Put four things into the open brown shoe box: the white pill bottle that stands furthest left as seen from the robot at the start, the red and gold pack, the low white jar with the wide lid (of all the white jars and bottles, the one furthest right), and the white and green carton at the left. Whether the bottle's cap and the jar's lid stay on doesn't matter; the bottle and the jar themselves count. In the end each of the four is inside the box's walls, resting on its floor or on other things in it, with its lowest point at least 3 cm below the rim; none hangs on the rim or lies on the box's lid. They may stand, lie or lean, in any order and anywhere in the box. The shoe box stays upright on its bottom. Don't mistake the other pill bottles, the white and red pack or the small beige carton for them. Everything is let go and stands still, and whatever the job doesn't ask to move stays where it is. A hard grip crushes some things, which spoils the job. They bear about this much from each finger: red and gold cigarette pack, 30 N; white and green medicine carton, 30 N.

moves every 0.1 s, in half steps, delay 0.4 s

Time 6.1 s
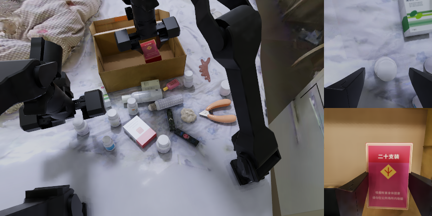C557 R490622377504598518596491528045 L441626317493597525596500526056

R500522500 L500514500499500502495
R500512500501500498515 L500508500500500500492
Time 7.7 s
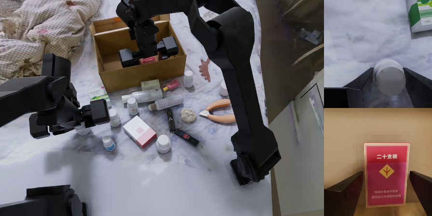C557 R491637378505598518596490527060 L441634317492596525596501526034

R545402480500500503500 L522398555509498502500
R571424471503500505500 L535424586512498502500
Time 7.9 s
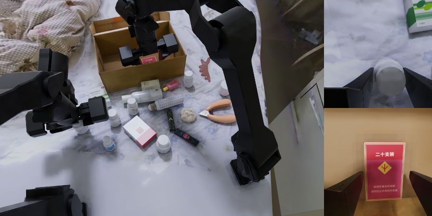C557 R491633377505598518596490527060 L442629317492596525596501527034

R589444462503500505500 L543444605510498500500
R601472456505500504500 L549472619510498500500
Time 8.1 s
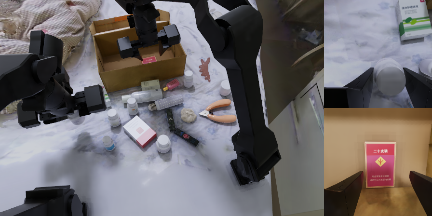C557 R492623376505598518596490527060 L442618319491596528596501527034

R607486456505502507500 L550486625510498500500
R611502454505502507500 L550500625507498501500
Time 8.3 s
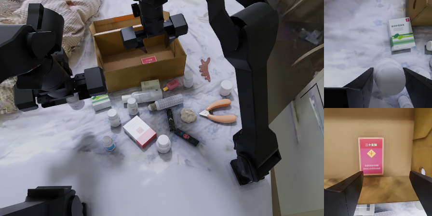C557 R498614374504598519596491526060 L445609326490595531596501528034

R611508454505500507500 L552504626507498501500
R609516453506500505500 L552508626509498502500
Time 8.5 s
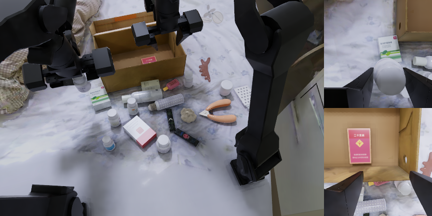C557 R507609370502598520596493526060 L449604337490594534596500528034

R608522452506500505500 L552510626509500502500
R598530457503500505500 L550508622508500499500
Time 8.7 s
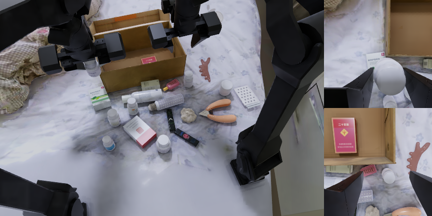C557 R518608366500598522597494525060 L454604350489593536596500529034

R592534462503500505500 L548506615508498499500
R564530473 L533504585
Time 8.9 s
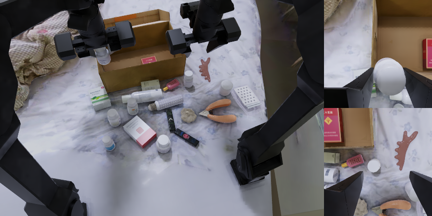C557 R529609361498597524597496525060 L459605362488592538596500529034

R544522482 L523504560
R516510493 L511502527
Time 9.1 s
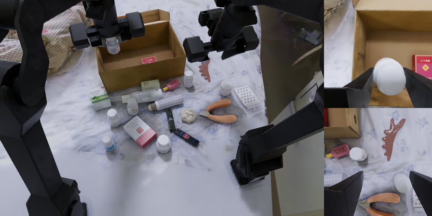C557 R540611356496597525597497525060 L464607375488590541596499529034

R505502497 L505498509
hold
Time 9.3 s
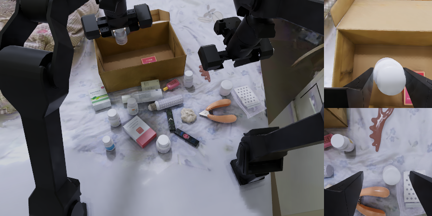C557 R548614352494596526597499525060 L468608385488590543595499530034

hold
hold
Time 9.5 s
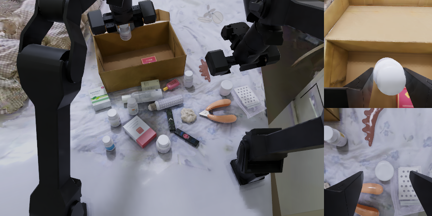C557 R552616351494596526597499525060 L470609390488589543595499530034

hold
R500510500502486501500 L500522500494502501500
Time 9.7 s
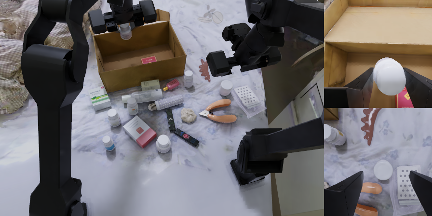C557 R552616351494596526597499525060 L470609391488589543595499530034

R500520500502474501500 L502542501490502500500
R497546500502466501495 L503576505484504500500
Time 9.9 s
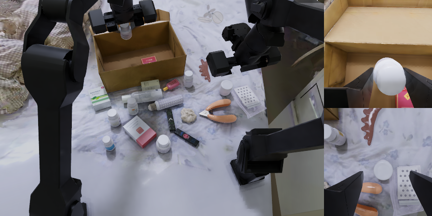C557 R552616351494596526597499525060 L470609391488589543595499530034

R497566500503464500495 L502600507480504499500
R497568500502478501500 L502590507484504500500
R500560500500490500500 L502570507493502499500
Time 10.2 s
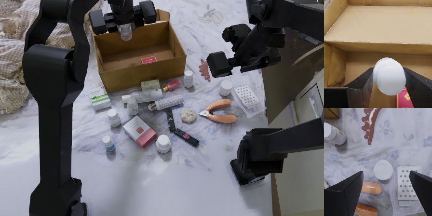C557 R552617351492596526595500530060 L470611391488590541595499530034

R500542500500500500495 L501542506
R500528500500500500495 L502530504
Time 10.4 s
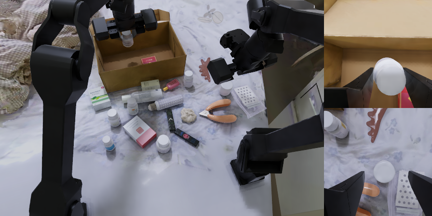C557 R552622351488596526591500541055 L471619391488593536596501529034

R500514500500500500492 L502514501500500500514
R500508500500500500492 L502506501500500500510
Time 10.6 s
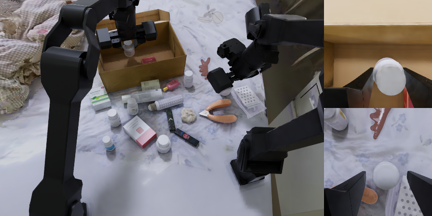C557 R551629350486596525588500548053 L471628391489594531596502528034

R500502500500500500492 L500502500499500502505
R500500500500500500492
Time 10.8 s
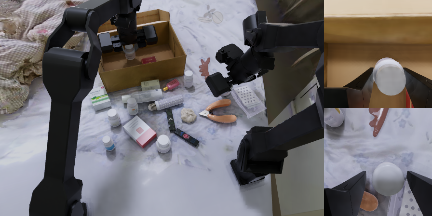C557 R551633350486596525588500547049 L471632392489594531596502528034

R500500500500500500495
R500500500500500500492
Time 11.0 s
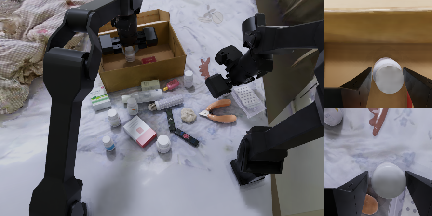C557 R551634350486596525588500547042 L471634392489594531596502528043

R500500500500500500492
R500500500500500500495
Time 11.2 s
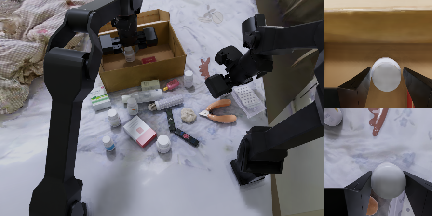C557 R551634351486596526588500547037 L471634392489595531596502528042

R501500498498500499492 L501488498
R500500497497500497495 L500474497
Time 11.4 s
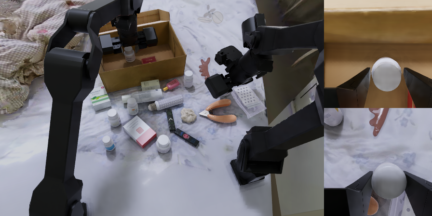C557 R551634351486596525588500548035 L471634392488595530596503528043

R498482499498500499495 L499450489500500497500
R498462499500500500506 L497428485
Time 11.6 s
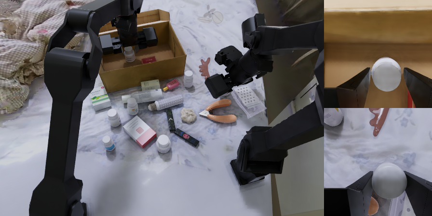C557 R551634351486596525588500548034 L471634392488595530596503528043

R497428503502504501500 L490420471
R492402506504506501500 L487422463498500496500
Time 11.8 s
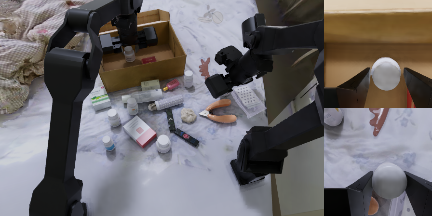C557 R551634350486596525588500548034 L471633392488595530596503528043

R467400522504508501500 L478434445497500495509
R445412535506510499500 L471442435498498493509
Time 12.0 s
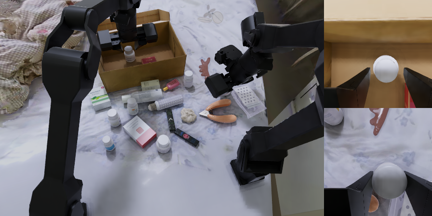C557 R551632350487596524588500547034 L471627391489595530596502528043

R418436552506512499500 L465464419496498492509
R402452562506514499500 L462478411498498490505
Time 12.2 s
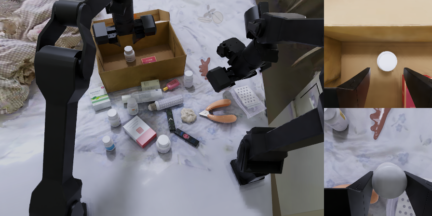C557 R551624351487596525589500546034 L470619388490595530596501528043

R393472567504514498500 L457494407498498490510
R391484568504514498500 L456502406496498489507
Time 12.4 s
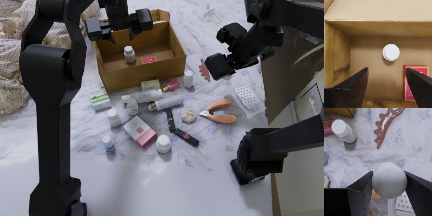C557 R547615353487595527590499544034 L468612382492595529596499529050

R391496568504514498500 L459516409496498489510
R390498570504514498500 L459526409498498490506
